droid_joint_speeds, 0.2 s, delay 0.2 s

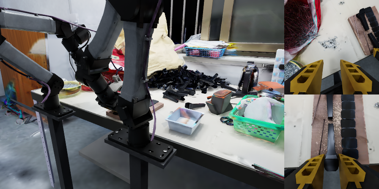R joints 81 84 34 -36 34 81, 124 -35 35, 56 -2 -83, -3 -100 1, 27. L joints -5 46 39 -56 11 18, 193 182 141, 44 -23 -87, -44 -90 1, 35. Camera -377 -501 337, 78 53 -33, 57 -82 0

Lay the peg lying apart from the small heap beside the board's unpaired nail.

[-0.01, -0.01, -0.01, 0.00, 0.00, -0.01, 0.99, 0.00, 0.00, 0.00, 0.00, 0.00, 0.00, 0.61]
